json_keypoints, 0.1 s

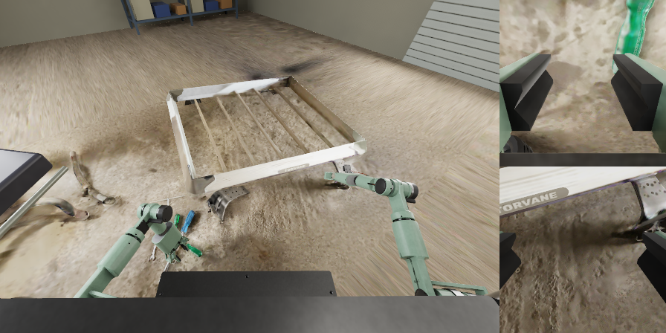R 723 -423 313, 72 2 -69, -2 -100 -5, 75. L 432 296 98, -10 -18 -98, 88 -47 -1, 42. Base. Camera 105 -1 1055, 67 -1 -74, -1 -100 1
{"right": {"points": [636.5, -425.8, 395.7, 724.2, -375.7, 315.2, 722.4, -470.9, 310.5]}, "left": {"points": [443.9, 317.7, 215.8, 459.1, 281.9, 98.1, 404.1, 310.9, 98.6]}, "base": [0.0, 0.0, 0.000]}

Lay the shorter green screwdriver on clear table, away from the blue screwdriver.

{"right": {"points": [636.4, -425.7, 395.7, 724.2, -375.7, 315.3, 722.4, -471.0, 310.6]}, "left": {"points": [443.6, 317.7, 215.8, 458.7, 281.8, 98.2, 404.2, 310.6, 98.6]}, "base": [8.9, 4.9, -0.020]}
